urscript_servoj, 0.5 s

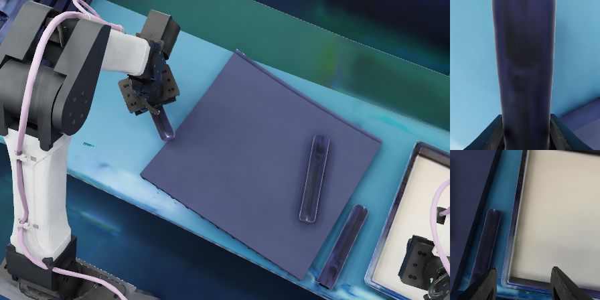R joints -16 80 30 -12 -12 -20, 290 -274 203, 51 8 -86, 14 -99 -1, 41. L joints 5 127 66 -21 -7 -42, 377 288 84, 11 13 -98, 75 -66 0, 31. Camera 65 -25 959, 30 14 -94, 43 -90 0
servoj([-0.2729, 1.3937, 0.5252, -0.2076, -0.2155, -0.3573]) # right
rq_move(138) # right
servoj([0.0924, 2.2249, 1.1512, -0.3682, -0.1222, -0.7392]) # left
rq_move(166) # left

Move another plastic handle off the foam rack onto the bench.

servoj([-0.2729, 1.3937, 0.5252, -0.2067, -0.2155, -0.3573]) # right
servoj([0.2430, 2.2697, 1.2843, -0.4904, -0.1824, -1.0596]) # left
rq_move(198) # left
